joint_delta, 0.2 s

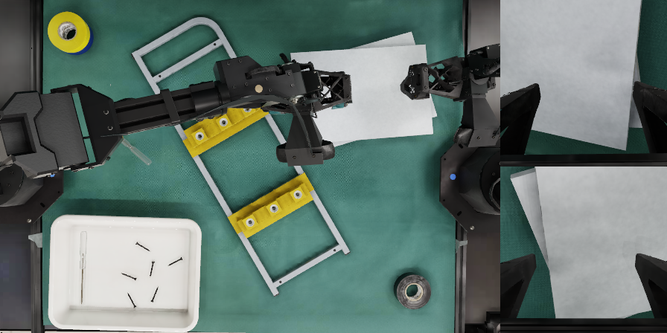R joints -61 -16 57 20 43 -171, 176 -320 66, -2 26 -97, -9 96 26, 70. L joints 15 41 -29 -3 61 101, 150 -106 83, 3 -29 -96, -9 95 -29, 70. Camera 33 20 884, -2 -2 -100, 2 -100 2

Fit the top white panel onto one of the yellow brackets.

R511519505508477496500 L501525498500492496500
